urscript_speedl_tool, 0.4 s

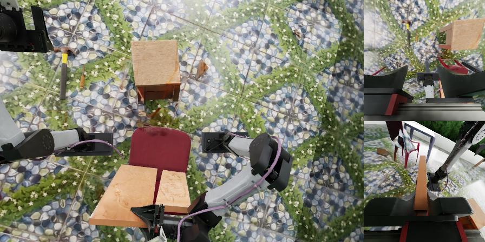R -60 621 -224, -99 5 14, 11 -33 94, 21. L -334 541 262, -1 88 47, 100 1 2, 87. Camera 865, 14 98 11, 99 -14 0

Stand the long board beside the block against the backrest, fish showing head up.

speedl(in_tool([-0.001, -0.010, -0.002, 0.01, 0.01, 0.00]), a=5) # right
rq_move(102) # right
speedl(in_tool([0.000, 0.000, 0.000, 0.00, 0.00, 0.00]), a=5) # left
rq_move(0) # left
